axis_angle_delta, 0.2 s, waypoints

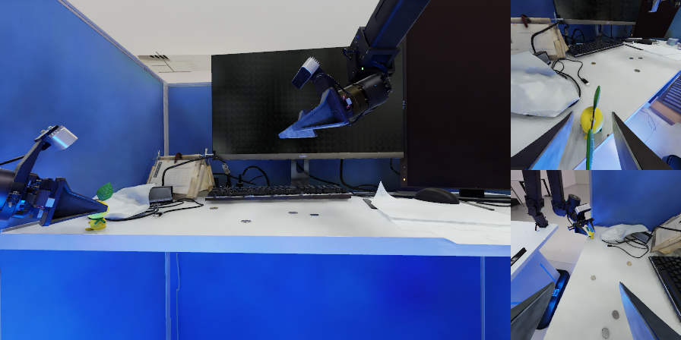R 397 -100 162, -12 89 -43, 99 13 -1, 87. L 337 222 39, 74 -60 -28, -63 -78 0, 48. Camera -30 -33 94, 100 0 0, 0 -100 -1

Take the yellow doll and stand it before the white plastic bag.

right position: -0.1 0.3 0.0; rotation: -0.31 0.95 0.00 0.4; gripper: 8.8
left gripper: 5.6
